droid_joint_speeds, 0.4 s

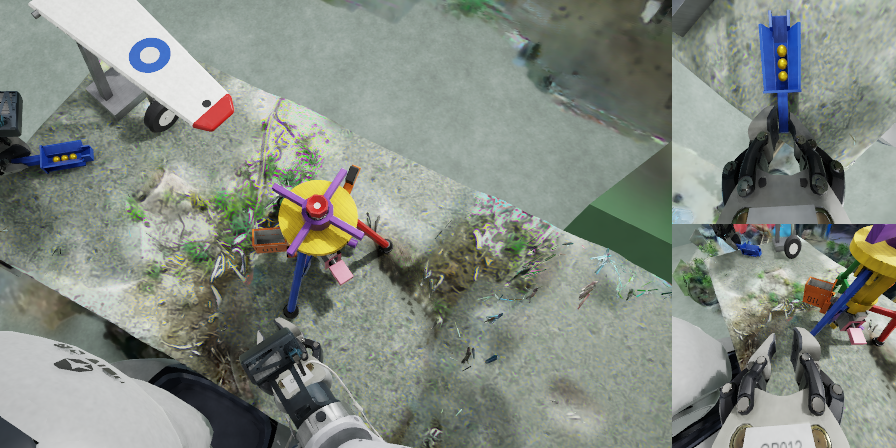R joints -163 42 99 -135 -16 26 -36, 266 -60 105, 46 82 -35, 87 -49 0, 21. L joints 112 -4 -70 -89 45 -39 -2, 319 464 20, 32 -41 -85, -78 -62 0, 12. Camera 176 -213 956, 30 17 -94, 48 -88 0

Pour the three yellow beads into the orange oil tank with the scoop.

[0.00, 0.00, 0.00, 0.00, 0.00, 0.00, 0.00, 0.83, 0.11, 0.40, 0.09, -0.13, -0.25, 0.13, 0.20, 1.00]
